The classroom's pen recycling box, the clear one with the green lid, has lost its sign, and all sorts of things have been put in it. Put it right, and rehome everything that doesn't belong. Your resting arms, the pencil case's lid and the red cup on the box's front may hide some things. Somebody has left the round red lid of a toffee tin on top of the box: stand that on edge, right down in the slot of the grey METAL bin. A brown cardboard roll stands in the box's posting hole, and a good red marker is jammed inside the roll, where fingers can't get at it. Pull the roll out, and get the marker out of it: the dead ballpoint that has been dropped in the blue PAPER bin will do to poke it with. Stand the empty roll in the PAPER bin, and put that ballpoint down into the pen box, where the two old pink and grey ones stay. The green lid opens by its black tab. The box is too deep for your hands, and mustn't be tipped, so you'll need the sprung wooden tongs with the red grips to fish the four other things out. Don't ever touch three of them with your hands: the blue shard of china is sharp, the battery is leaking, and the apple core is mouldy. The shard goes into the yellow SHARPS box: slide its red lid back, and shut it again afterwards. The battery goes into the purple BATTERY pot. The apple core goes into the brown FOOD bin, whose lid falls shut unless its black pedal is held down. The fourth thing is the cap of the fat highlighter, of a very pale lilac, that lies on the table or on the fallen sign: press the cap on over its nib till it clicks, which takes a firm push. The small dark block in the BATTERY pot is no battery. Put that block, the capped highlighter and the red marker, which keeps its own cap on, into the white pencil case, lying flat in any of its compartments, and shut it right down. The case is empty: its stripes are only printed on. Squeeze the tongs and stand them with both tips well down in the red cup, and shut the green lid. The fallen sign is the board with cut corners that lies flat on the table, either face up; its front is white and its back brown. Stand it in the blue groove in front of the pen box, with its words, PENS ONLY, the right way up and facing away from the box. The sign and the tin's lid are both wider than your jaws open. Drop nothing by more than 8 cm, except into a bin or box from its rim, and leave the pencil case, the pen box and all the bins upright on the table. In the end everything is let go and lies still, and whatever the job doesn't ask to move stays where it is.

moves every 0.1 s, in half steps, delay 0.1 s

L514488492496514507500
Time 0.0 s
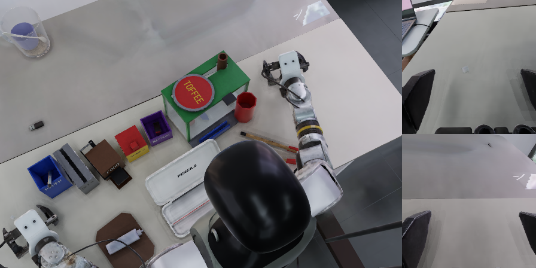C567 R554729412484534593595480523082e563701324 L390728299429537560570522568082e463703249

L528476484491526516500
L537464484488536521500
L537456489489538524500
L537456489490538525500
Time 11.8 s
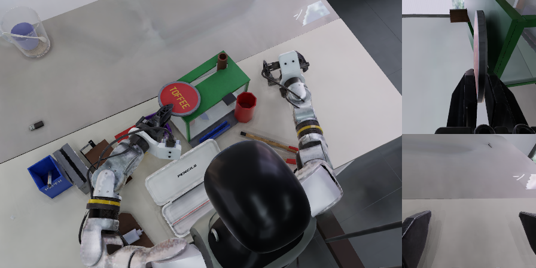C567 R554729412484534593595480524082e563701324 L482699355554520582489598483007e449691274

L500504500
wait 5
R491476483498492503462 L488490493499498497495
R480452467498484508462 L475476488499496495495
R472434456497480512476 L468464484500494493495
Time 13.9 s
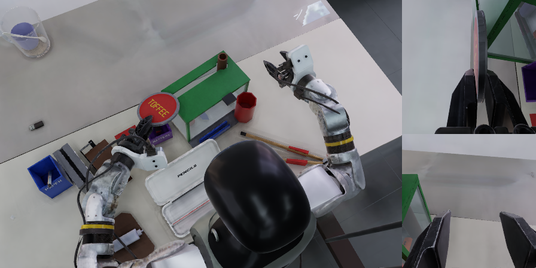C567 R541699391448533579583498555045e578698313 L470698348542517589519595474007e449692261

R460462461497484505500 L471484490503480474495
R441484470496488502500 L471480490506480473495
R430496478496490502500 L471478490508480474495
R453506485495494501500 L480476495510486483495
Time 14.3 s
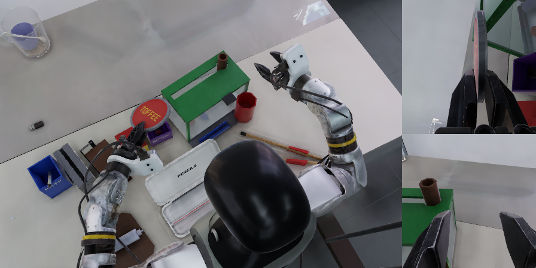C567 R530692385438532572576500565045e577697316 L465700345533515593537589473007e451694256

R453514489494496499500 L480476495508484482495
R442518492497496498500 L476478493508482479495
R424522491497494498500 L471482490505480475495
R451520493 L478478494507486483495
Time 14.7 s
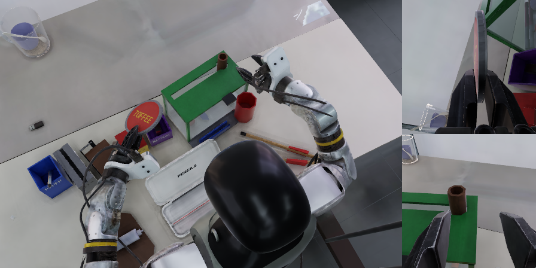C567 R521693383436532569574501568045e573699319 L463700343527514595546585475007e452694253

R480514498 L473478491508482479495
R500510500 L464482486505476471495
R503506502 L455484481504470465495
R503504502 L454480483505470464495
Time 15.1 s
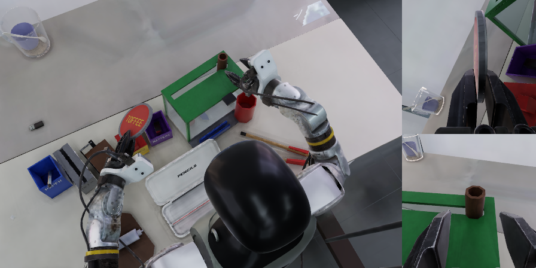C567 R516694382435534568573501569045e571699320 L458701341519513597560577478007e453695250

R503504502 L454480483505468464495
R505504503 L453480482504468465495
R503502502 L454482480504468465495
R503502502 L451482481503468467495
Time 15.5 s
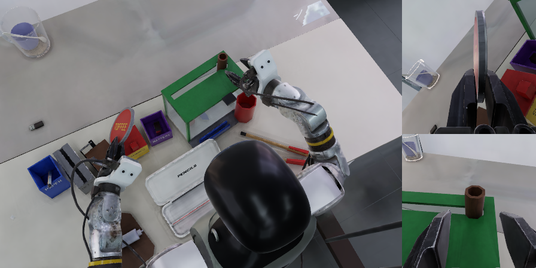C567 R516695382435534568573501569045e570700320 L451701337505513599578562488007e456696246

L452484479501468466495
L452486479501468466495
L452488479501468466495
L452488479501468466495
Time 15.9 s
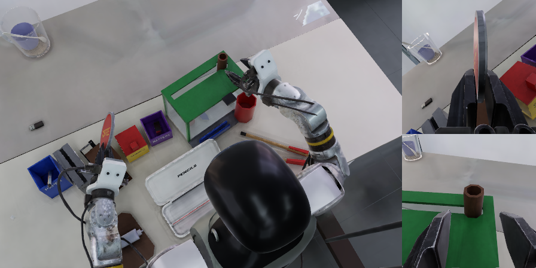C567 R517695382436534569573501568045e570700320 L444700334491516598590544501007e458696243

L453490477498468467495
L454492476497468466495
L456492477497468466495
L457494478497468466495
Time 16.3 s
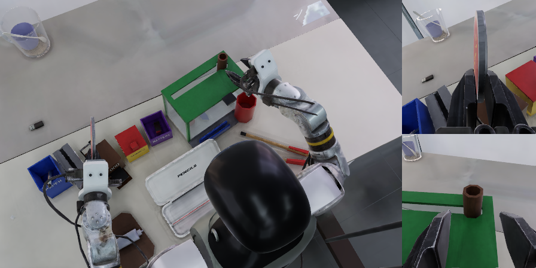C567 R517695382436534569573501568045e570700320 L435700330478524595596521518007e458697243

L459492479496468467495
L460494477496470467495
L463496476494470466495
L463498476494470466495
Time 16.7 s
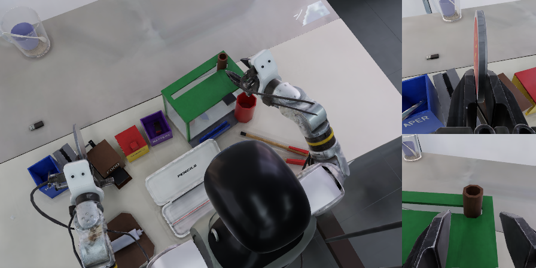C567 R517695382436534569573501568045e570700320 L430699327470531590595503531007e458697245

L465500477493470464495
L467504476491470464495
L478504483492480477495
L482506483493482480495
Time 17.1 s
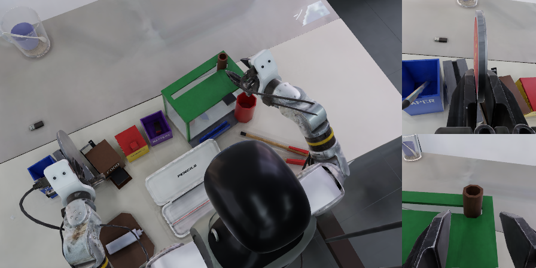C567 R517695382436534569573501568045e570700320 L425699325464541584588485545007e456698251

L480504484493482480495
L479500485494482478495
L481504485493482480495
L481504485493482480495
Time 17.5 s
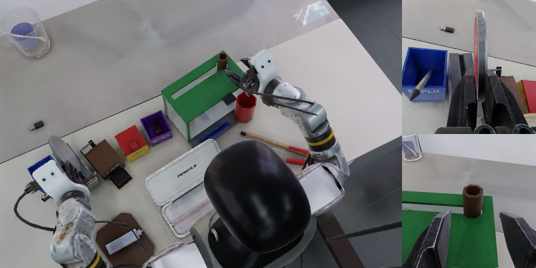C567 R517695382436534569573501568045e570700320 L422699323463548579581475553007e454698255

L483504486493482480495e485484503
L486502488493486484495e485482494
L492502493496492491495
L499504497498496496495
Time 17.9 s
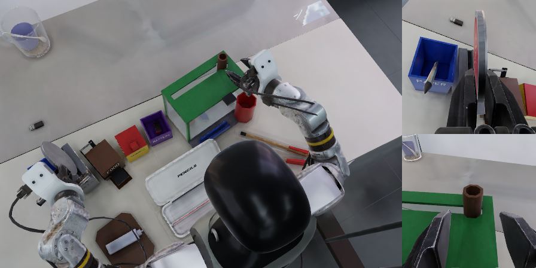C567 R517695382436534569573501568045e570700320 L419699321462554575573468560007e452696256

L497500498
L495500497
L497500498
hold
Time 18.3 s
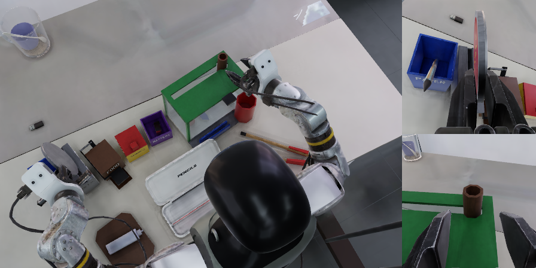C567 R517695382436534569573501568045e570700320 L419700321462555574572467561007e452696256

hold
hold
hold
hold
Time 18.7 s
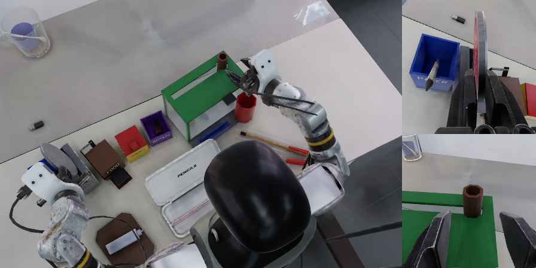C567 R517695382436534569573501568045e570700320 L419700321461555574572468562007e452696256

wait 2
L500504500
L500508500
L501512498
L501516498
L499516497
L499518497
